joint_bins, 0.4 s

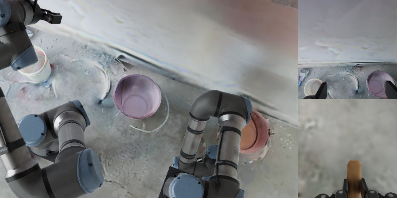R joints -83 -201 -112 42 90 145, 246 -411 61, 0 0 -100, -66 75 0, 22. L joints -45 -52 -110 -85 69 41, 376 354 1033, 51 0 -86, -2 -100 -1, 88. Camera -74 -190 2173, 24 9 -97, 36 -93 0

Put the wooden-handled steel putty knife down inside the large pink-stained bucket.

166 172 97 115 128 166 0 128 128 128 128 128 128 255
